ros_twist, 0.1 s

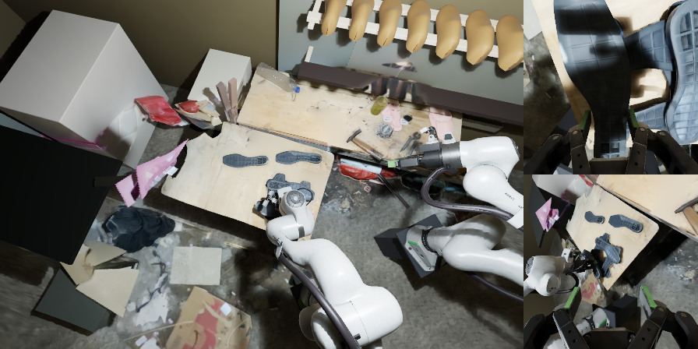R 400 -155 392, 36 60 -72, -1 -77 -64, 86. L 412 274 79, -7 6 -100, 60 -79 -9, 54. Camera 380 416 1349, 20 -10 -98, -43 -90 0

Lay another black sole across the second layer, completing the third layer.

right_twist: {linear: {x: 0.000, y: 0.000, z: 0.000}, angular: {x: 0.00, y: 0.00, z: 0.00}}
right_gripper: {position: 0.085}
left_twist: {linear: {x: -0.008, y: -0.010, z: -0.077}, angular: {x: 0.00, y: 0.00, z: 0.02}}
left_gripper: {position: 0.014}
